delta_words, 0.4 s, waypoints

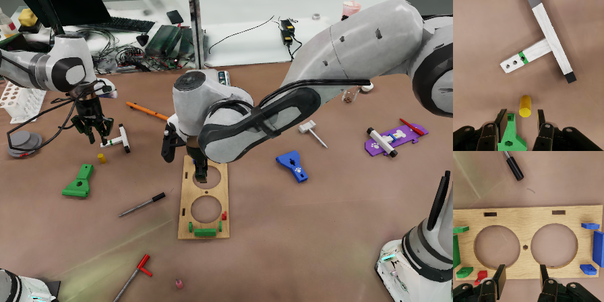R -72 735 493, 1 100 0, -1 0 100, 46. L -450 772 655, -2 96 -27, 99 -1 -11, 41. Camera 857, 0 79 62, 100 0 0

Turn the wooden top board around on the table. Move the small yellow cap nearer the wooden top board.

R tipaway 0 close 1 L right 1 up 5 near 12 ccw 1 tipleft 1 close 1
